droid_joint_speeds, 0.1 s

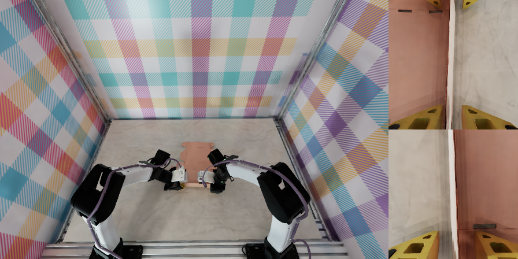R joints 31 107 62 -37 -11 -53, 279 -99 15, 0 23 -97, 100 -8 -2, 28. L joints -25 107 54 -16 41 60, 285 51 36, -4 -70 -71, -100 5 0, 14. Camera -56 -8 860, 64 0 -77, -1 -100 -1

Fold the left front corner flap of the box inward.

[-0.13, -0.13, -0.03, -0.03, -0.12, -0.14, 0.61, 0.00, -0.01, -0.01, -0.01, -0.01, -0.03, 1.00]
